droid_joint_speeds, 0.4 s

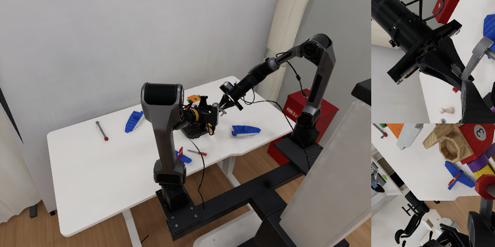R joints 20 96 -43 78 48 -4, 249 -43 195, 3 80 -60, -57 -49 -66, 9. L joints -33 87 -24 58 -48 43, 203 16 233, 24 -90 -35, -42 23 -88, 22. Camera -392 449 840, 66 -33 -68, -45 -89 0

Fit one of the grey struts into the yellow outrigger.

[0.00, 0.00, 0.00, 0.00, 0.01, 0.00, 1.00, -0.21, 0.23, -0.19, -0.25, 0.09, 0.08, 0.78]
